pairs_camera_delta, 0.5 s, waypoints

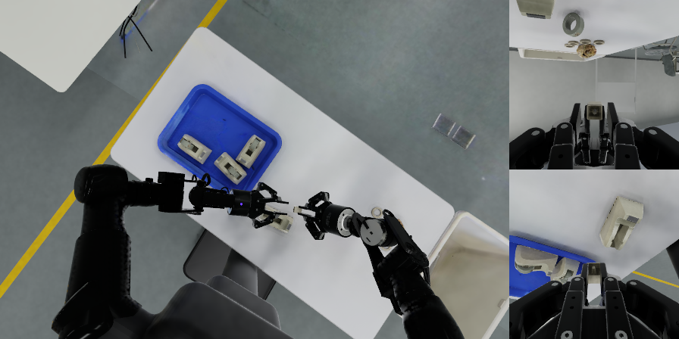R 145 124 818, -50 -4 87, -14 99 -4, 17. L 88 117 834, 95 15 29, 14 -99 4, 30. Camera 1003, 0 -3 -100

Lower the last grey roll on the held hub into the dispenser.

R: position x=+0 y=+0 z=+0 rotation rx=+0.0 ry=+0.0 rz=-0.1 grip=-6 | L: position x=+23 y=+3 z=+0 rotation rx=+0.1 ry=+0.2 rz=-0.1 grip=-1
